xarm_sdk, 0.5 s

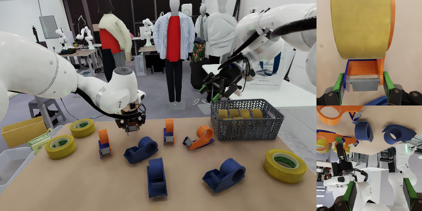R 582 -228 260, -32 74 -59, -86 -49 -15, 69. L 629 122 81, 30 7 -95, 24 -97 0, 54. Camera -93 -56 569, 89 5 -45, 2 -100 -7
right.set_servo_cartesian([581.8, -227.8, 260.1, -166.3, 52.3, -49.1])
right.set_gripper_position(726)
left.set_servo_cartesian([629.3, 122.1, 80.6, -180.0, -18.3, 13.6])
left.set_gripper_position(568)

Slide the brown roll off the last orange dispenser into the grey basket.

right.set_servo_cartesian([581.1, -227.5, 261.0, -166.0, 52.3, -48.9])
left.set_servo_cartesian([578.1, 34.3, 177.2, -176.7, -17.3, -18.9])
left.set_gripper_position(144)
